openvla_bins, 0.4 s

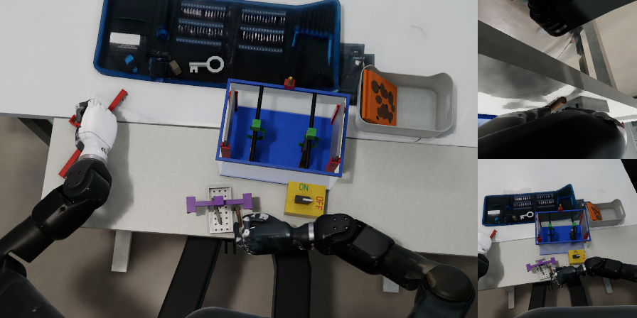R 3 132 1273, -53 -32 79, -75 61 -26, 14, tips -33 91 166, -35 131 177, -33 94 115, -52 95 112, -70 99 108. L -330 -77 1276, -60 -19 78, 54 -81 22, 31, tips 4 90 164, 5 144 177, 14 99 111, 32 102 111, 50 107 111. Camera 1279, 0 -25 -97

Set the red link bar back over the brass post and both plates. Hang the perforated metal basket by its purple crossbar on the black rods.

128 128 131 128 128 128 61 128 128 128 128 128 128 128 128 128 128 128 128 128 128 128 129 132 139 127 128 128 114 128 128 128 128 128 128 128 128 128 128 128 128 128 128 128
